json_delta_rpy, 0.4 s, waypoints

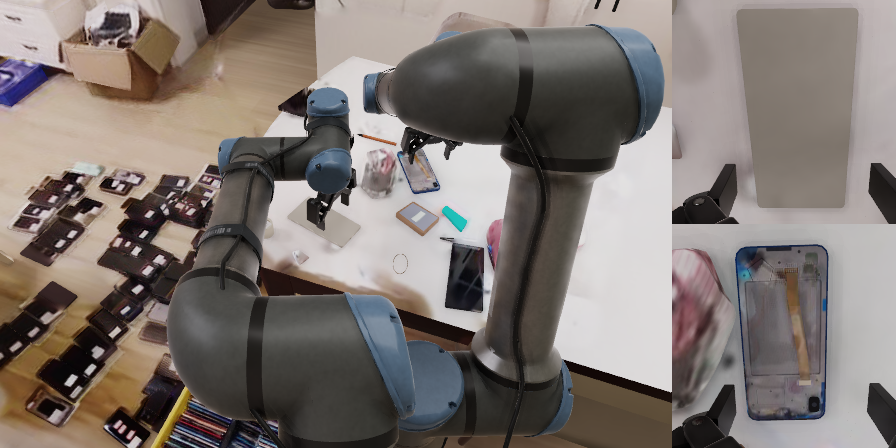R 213 -815 62, 0 1 -100, -75 -66 0, 88. L 331 -545 45, -3 1 -100, -10 -99 -1, 87. Camera -10 -6 818, 33 -53 -78, -85 -52 -1

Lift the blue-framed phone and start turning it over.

{"right": {"position": {"x": 0.2, "y": 0.1, "z": 0.1}, "rotation": {"roll": 0.0, "pitch": 0.1, "yaw": 0.0}}, "left": {"position": {"x": 24.5, "y": -41.7, "z": 41.1}, "rotation": {"roll": -19.6, "pitch": -4.2, "yaw": -12.9}, "grip": 1.00}}
